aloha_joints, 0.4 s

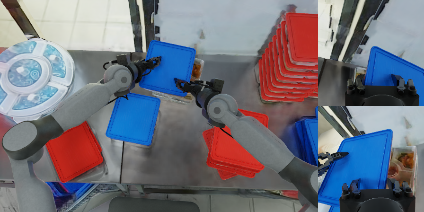R joints 24 41 -61 93 132 -18 31, 687 -89 254, 66 42 -62, 14 -88 -46, 63. L joints -26 -62 64 -69 -131 16 -31, 781 37 261, 74 -34 -58, -5 -89 45, 65. Camera 117 -35 1261, 41 3 -91, 7 -100 0
[-0.454, -1.084, 1.117, -1.196, -2.279, 0.271, -0.539, 0.72, 0.413, 0.709, -1.067, 1.623, 2.298, -0.307, 0.545, 0.71]

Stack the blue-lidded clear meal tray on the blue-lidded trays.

[-0.445, -1.031, 1.116, -1.305, -2.284, 0.244, -0.549, 0.60, 0.408, 0.718, -1.061, 1.688, 2.302, -0.266, 0.563, 0.59]
